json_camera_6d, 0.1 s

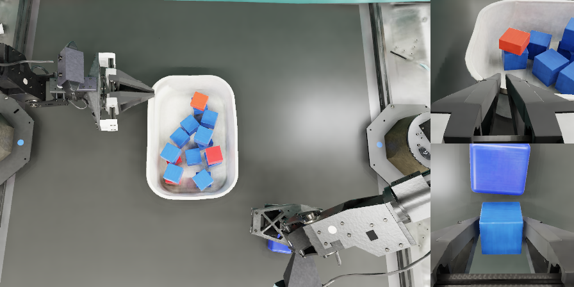R 137 154 615, -2 17 99, -100 -7 -1, 29. L -142 -106 632, 96 -4 28, 10 97 -21, 0. Camera 677, 4 -21 -98
{"right": {"position": [0.137, 0.154, 0.615], "rotation": [-0.071, 0.983, -0.166, -0.997, -0.074, -0.009], "gripper": 0.029}, "left": {"position": [-0.142, -0.106, 0.632], "rotation": [0.269, -0.232, -0.935, 0.100, 0.972, -0.213], "gripper": 0.000}}

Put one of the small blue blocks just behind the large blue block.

{"right": {"position": [0.142, 0.167, 0.649], "rotation": [-0.054, 0.988, -0.148, -0.999, -0.053, 0.013], "gripper": 0.018}, "left": {"position": [-0.142, -0.102, 0.638], "rotation": [0.293, -0.230, -0.928, 0.089, 0.973, -0.213], "gripper": 0.000}}
